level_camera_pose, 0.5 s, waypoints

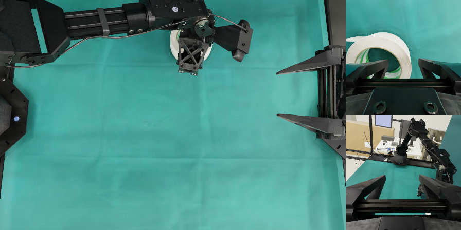R 194 485 135, -100 0 0, 0 -16 99, 65. L 62 725 306, 4 100 2, -22 2 -98, 52. Camera 773, 2 98 20, 100 -2 0
R549621284400500500500484599065 L516681327504600502478502402052

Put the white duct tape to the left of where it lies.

L514686326500600500479500402048
